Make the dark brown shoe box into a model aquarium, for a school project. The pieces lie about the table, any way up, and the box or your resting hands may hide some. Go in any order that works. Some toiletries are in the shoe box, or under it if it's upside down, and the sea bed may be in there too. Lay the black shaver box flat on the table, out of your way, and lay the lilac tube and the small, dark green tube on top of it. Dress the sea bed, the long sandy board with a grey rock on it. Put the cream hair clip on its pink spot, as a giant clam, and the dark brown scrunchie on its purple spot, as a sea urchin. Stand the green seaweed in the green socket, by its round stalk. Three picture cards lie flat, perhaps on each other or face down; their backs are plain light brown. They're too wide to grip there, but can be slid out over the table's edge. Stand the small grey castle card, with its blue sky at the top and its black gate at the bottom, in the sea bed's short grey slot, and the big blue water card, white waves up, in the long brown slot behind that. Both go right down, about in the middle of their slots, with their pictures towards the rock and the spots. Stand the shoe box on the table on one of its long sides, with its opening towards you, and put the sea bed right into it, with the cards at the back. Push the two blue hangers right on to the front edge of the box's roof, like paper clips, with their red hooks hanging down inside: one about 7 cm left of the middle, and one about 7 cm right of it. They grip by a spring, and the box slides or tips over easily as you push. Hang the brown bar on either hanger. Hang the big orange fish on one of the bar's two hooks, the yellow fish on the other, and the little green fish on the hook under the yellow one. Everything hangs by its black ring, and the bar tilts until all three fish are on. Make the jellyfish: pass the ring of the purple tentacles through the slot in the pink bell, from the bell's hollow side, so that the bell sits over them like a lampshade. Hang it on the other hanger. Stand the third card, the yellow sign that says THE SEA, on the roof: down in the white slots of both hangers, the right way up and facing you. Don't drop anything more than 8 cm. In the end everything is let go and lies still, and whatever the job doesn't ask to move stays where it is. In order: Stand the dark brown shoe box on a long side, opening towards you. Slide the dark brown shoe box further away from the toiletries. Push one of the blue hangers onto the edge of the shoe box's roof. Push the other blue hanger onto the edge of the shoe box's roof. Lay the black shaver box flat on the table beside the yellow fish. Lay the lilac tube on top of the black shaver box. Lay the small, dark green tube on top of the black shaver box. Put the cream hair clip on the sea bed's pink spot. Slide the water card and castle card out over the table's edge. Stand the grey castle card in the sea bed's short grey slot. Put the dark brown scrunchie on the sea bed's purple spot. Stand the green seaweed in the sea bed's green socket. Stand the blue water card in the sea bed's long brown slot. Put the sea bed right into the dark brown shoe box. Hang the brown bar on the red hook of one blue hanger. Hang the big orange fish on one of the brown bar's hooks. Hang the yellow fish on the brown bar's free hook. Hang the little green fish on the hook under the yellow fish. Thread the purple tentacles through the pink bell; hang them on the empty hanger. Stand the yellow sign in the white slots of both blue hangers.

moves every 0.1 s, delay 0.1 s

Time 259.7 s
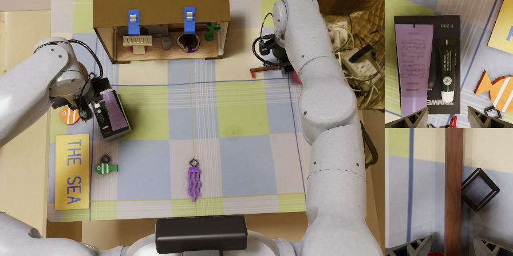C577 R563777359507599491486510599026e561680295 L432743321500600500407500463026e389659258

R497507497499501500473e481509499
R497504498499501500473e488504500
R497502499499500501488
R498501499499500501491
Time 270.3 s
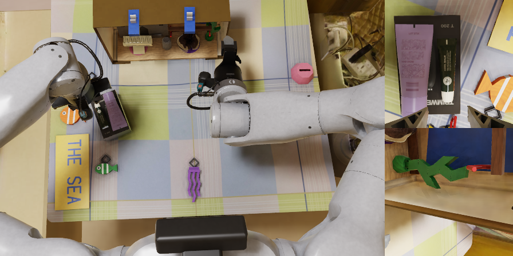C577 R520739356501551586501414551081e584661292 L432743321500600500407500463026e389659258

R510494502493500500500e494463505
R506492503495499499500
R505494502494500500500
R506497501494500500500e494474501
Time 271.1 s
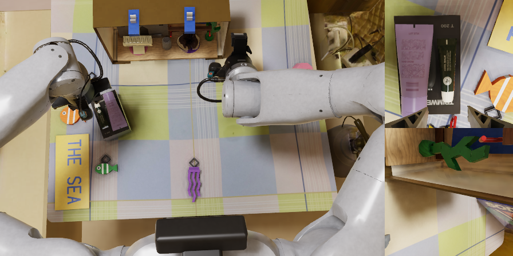C577 R525738356501567574501426567081e581641293 L432743321500600500407500463026e389659258

R504498501497500500500e491482500
R505498501497500500500e490480500
R504496502497499499500
R504497502496500500500
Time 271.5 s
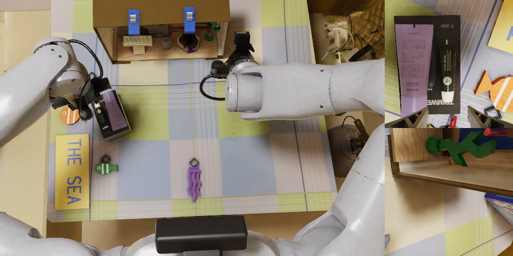C577 R527738355500572570501430572081e579636293 L432743321500600500407500463026e389659258

R505498502496500500500
R505498502497500500500
R505498501497500500500e494488499
R505498501496500500500e493487499
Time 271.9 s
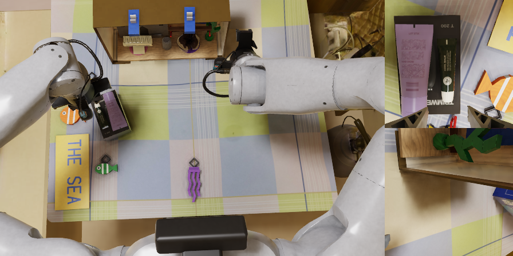C577 R528738355500576565501435576081e579633292 L432743321500600500407500463026e389659258

R504497502497500499500
R502497503
hold
hold
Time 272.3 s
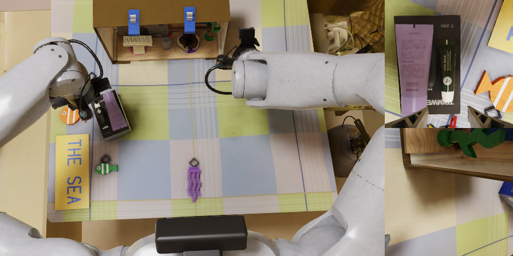C577 R530737356500578562501438578081e578630291 L432743321500600500407500463026e389659258

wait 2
R501501501499500500500e500500500
R502505504498501502500e501503501
R504509509496501503500e502507501
R508515512494502504500e504511502
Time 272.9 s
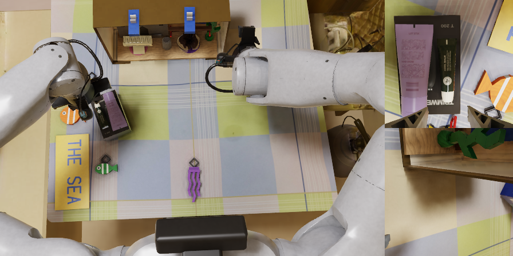C577 R530738357499580560501440580081e578630292 L432743321500600500407500463026e389659258

R512518515493503506500e505514502
R517522516492502506500e506516502
R523524516491501505500e507519502
R529526513489501504500e507521502
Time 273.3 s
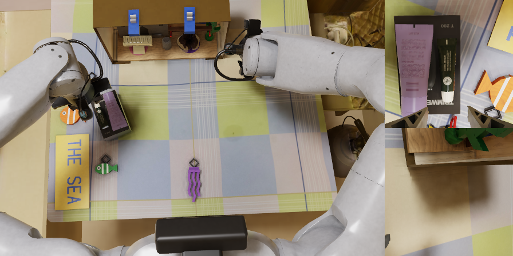C577 R534746363493586550506450586081e579636293 L432743321500600500407500463026e389659258

R535526510488501503500e508521501
R542525506488500502500e508522500
R548525500487499500500e508522499
R553523494487499498500e508521499
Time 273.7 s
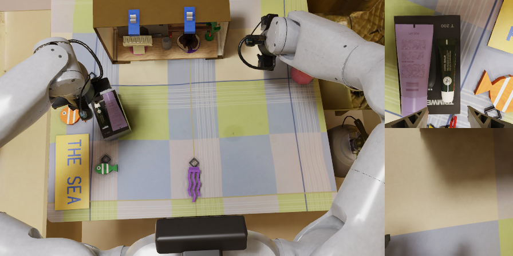C577 R547756366490594533505467594081e582644293 L432743321500600500407500463026e389659258

R555520488487499497500e507520498
R557517484486499496500e507519497
R556514481487500496500e506518497
R551511481489500496500e506515497
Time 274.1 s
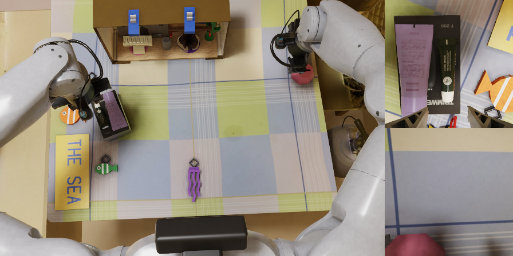C577 R569763361494599513501487599081e584651293 L432743321500600500407500463026e389659258

R544508481490500495500e505512497
R533505484492500496500e504509498
R519503490496500499500e503505498
R508501496e502502499
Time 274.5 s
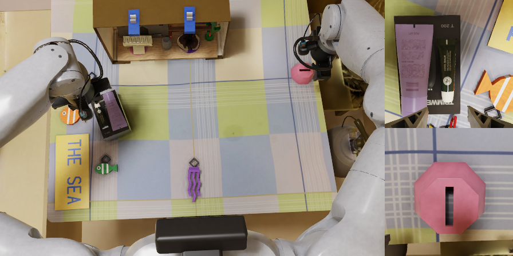C577 R584766355500600501499499600081e586656292 L432743321500600500407500463026e389659258

R503501498
hold
hold
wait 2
L497503500500492500540
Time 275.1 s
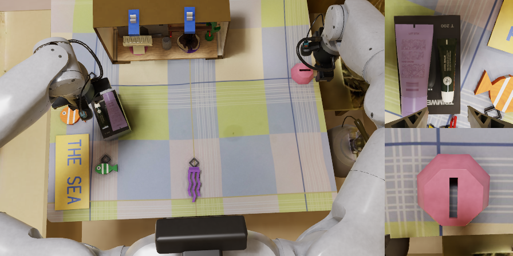C577 R586766354500600500499500600081e586656292 L432743321500600500407500463026e389659258

L493507499500484500540
L490509498499481500531
L490509499499480500511
L490509499500480500500
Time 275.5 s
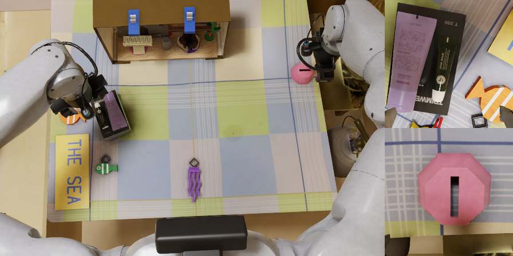C577 R586766354500600500499500600081e586656292 L429745320500600500418500443069e389659257

L491509499500481500500
L491509499499481500500e499497499
L491508499500481500500e500497500
L490508500500481501500
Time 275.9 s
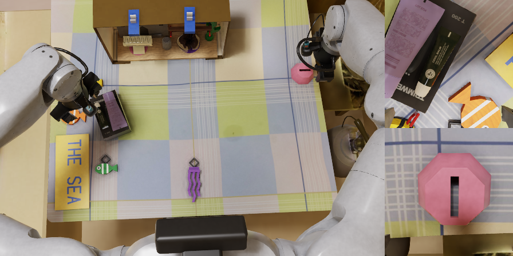C577 R586766354500600500499500600081e586656292 L426749320500600500438500422070e389660257

L490509499500481500500
L490509499500481500500
L490509498499480500500
L491508500500480500500
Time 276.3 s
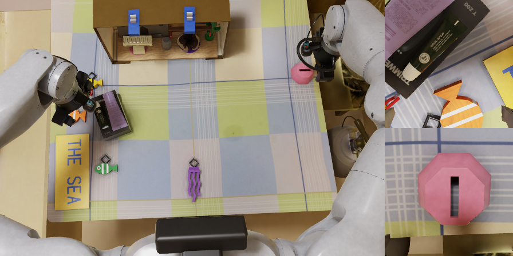C577 R586766354500600500499500600081e586656292 L422752319500600500462500407070e388660256

L491509500500481500500
L491509499500481499500
L490509499500481500500
L490508500500481500500
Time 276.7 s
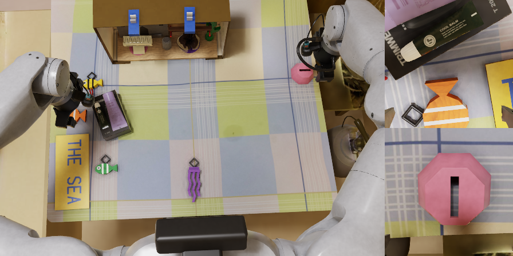C577 R586766354500600500499500600081e586656292 L418756319500600500490500400070e388662255

L491508500500481500500
L490508500500480500500
L490509499500480500500
L490509499500481500500
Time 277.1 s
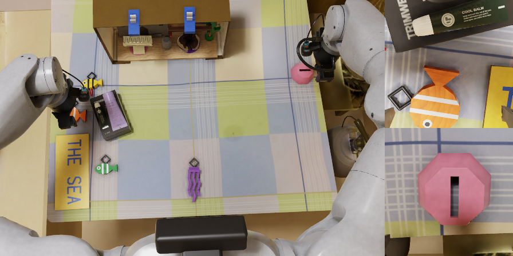C577 R586766354500600500499500600081e586656292 L415759319500600500519500402070e388663254

L490509499500481500500
L490508500500481500500
L490508499500481500500
L490509499500480500500
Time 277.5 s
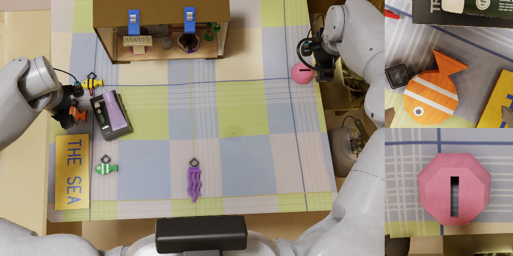C577 R586766354500600500499500600081e586656292 L411763319500600500546500411070e388665253

L490509499500480501500
L491508499500482501500
L493507499500486500500
L494506499500488500500
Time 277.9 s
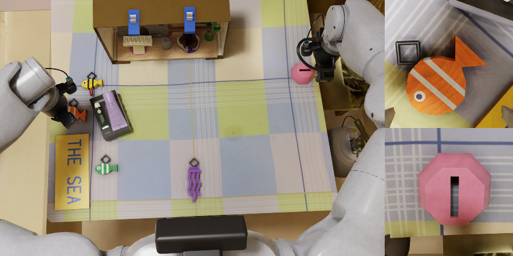C577 R586766354500600500499500600081e586656292 L408766318500600500568500427070e388668252

L494505499500489500500
L494505499500489500500e500500501
L494505500499489500500e500499501
L493504500499491501500
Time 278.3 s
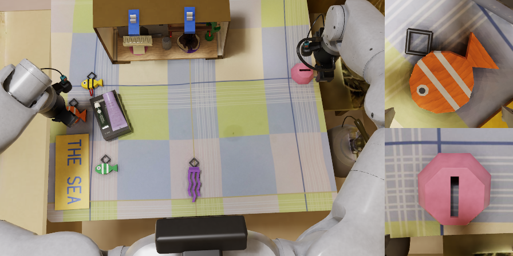C577 R586766354500600500499500600081e586656292 L406768318500600500579500439070e388669251

L497502501500496500500
hold
hold
hold
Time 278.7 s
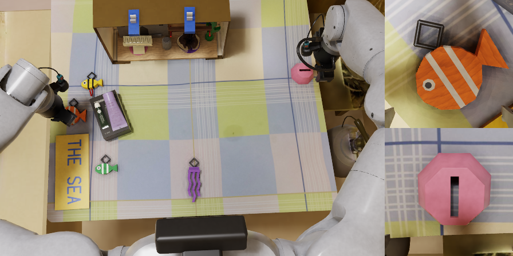C577 R586766354500600500499500600081e586656292 L405769318500600500583500444070e388669252

L505509505
L510519511
L510522508
L505520504500499500500
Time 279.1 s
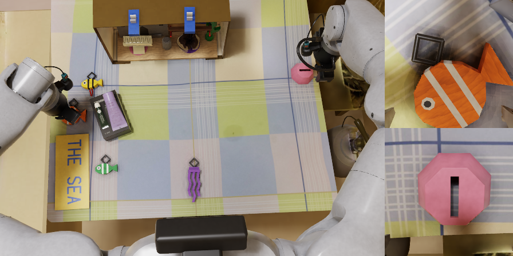C577 R586766354500600500499500600081e586656292 L407773320500600500582500443070e390672255

L501515501
L502511500e503499506
L501506500500500500460e501496505
L499501500500500501460
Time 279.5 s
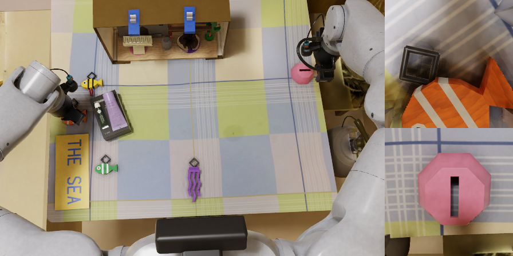C577 R586766354500600500499500600081e586656292 L408779321500600500583500444063e392674257

L500499501501500500460
L500500500500500500460
L500500501500500500460
L500500500500500500460
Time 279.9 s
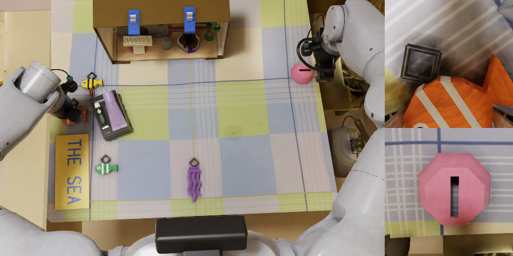C577 R586766354500600500499500600081e586656292 L407779321500600500583500444055e392673257

L500493500
L501485500
L501471501
L500460501
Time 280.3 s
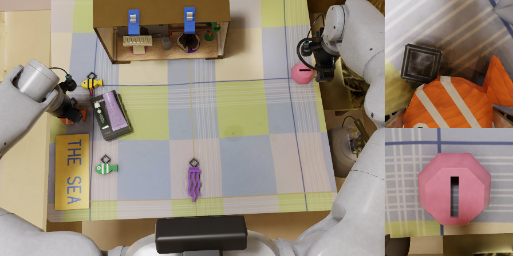C577 R586766354500600500499500600081e586656292 L407775321500600499583500444055e391671257

L500473503
L499491502
hold
hold
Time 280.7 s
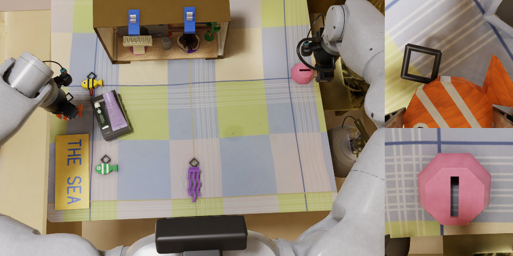C577 R586766354500600500499500600081e586656292 L407767321500600500583500444055e389666255

hold
L518485506508501501490
L535470514516502502490
L544464516518504502490
L543467515518503502490
